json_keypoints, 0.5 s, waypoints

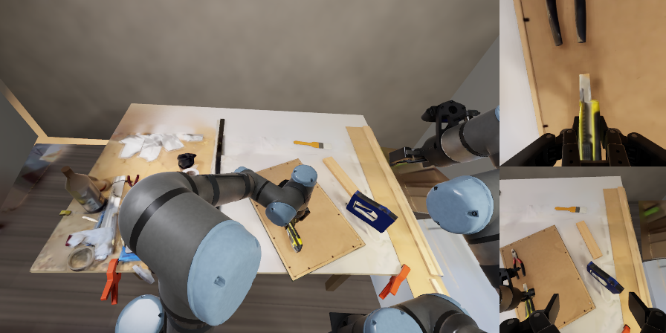R 372 -370 429, 48 -1 -88, 0 -100 1, 88. L 366 -103 52, 0 0 -100, 34 -94 0, 29. Camera -86 56 899, 66 1 -75, 5 -100 3
{"right": {"points": [313.9, -368.3, 534.2, 371.6, -316.0, 428.2, 371.8, -423.6, 429.8]}, "left": {"points": [366.7, -102.6, 171.9, 374.5, -126.2, 52.0, 357.8, -80.1, 51.8]}}

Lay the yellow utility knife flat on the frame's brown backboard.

{"left": {"points": [366.8, -101.2, 166.8, 369.4, -111.2, 46.8, 362.6, -92.4, 46.8]}}
